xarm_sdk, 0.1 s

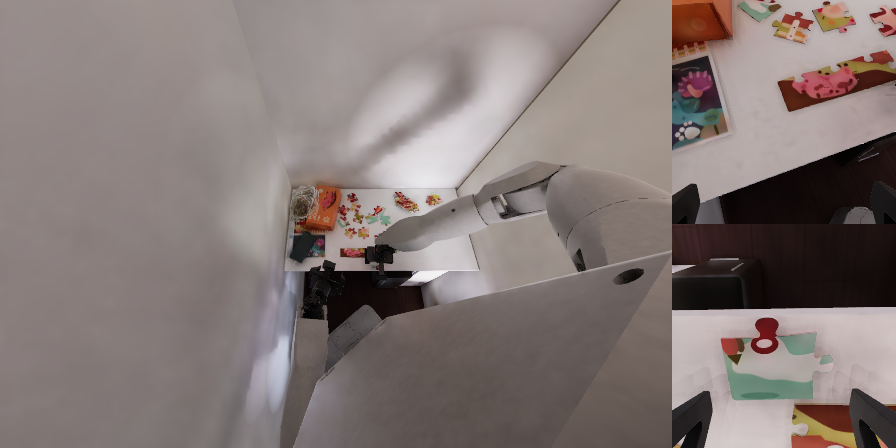R 293 -310 30, -1 -1 -100, 63 77 -2, 73. L 359 -101 122, 40 -65 -65, -85 -53 0, 89. Base. Head -38 65. Camera 183 7 983, 35 -27 -90, -62 -79 0
right.set_servo_cartesian([292.8, -309.6, 30.5, -179.1, 0.0, 140.6])
right.set_gripper_position(685)
left.set_servo_cartesian([359.4, -101.3, 122.0, -179.8, -49.7, -58.2])
left.set_gripper_position(845)
base.move(0.0, 0.0, 0.0)
head.move(-38.3, 64.7)

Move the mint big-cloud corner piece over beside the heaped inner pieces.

right.set_servo_cartesian([289.1, -309.9, 25.3, -178.9, 0.0, 142.9])
right.set_gripper_position(693)
left.set_servo_cartesian([359.3, -101.1, 121.8, -179.8, -49.7, -58.2])
left.set_gripper_position(843)
head.move(-38.3, 64.6)
